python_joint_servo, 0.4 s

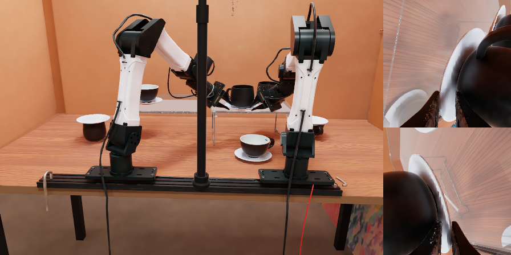R joints -6 82 46 -17 -43 48, 348 -175 158, 52 62 -58, -38 -44 -81, 8. L joints -34 103 67 -5 26 -69, 363 -78 160, 33 -74 -59, 24 -54 81, 20. Camera -806 8 443, 95 5 -31, 5 -100 0
right.servo_j([-0.107, 1.437, 0.805, -0.300, -0.752, 0.845])
right.gripper.move(0.008)
left.servo_j([-0.591, 1.803, 1.170, -0.081, 0.448, -1.209])
left.gripper.move(0.020)

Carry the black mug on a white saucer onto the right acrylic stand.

right.servo_j([0.030, 1.372, 0.711, -0.107, -0.533, 1.144])
right.gripper.move(0.003)
left.servo_j([-0.521, 1.613, 1.155, -0.309, 0.495, -1.158])
left.gripper.move(0.018)
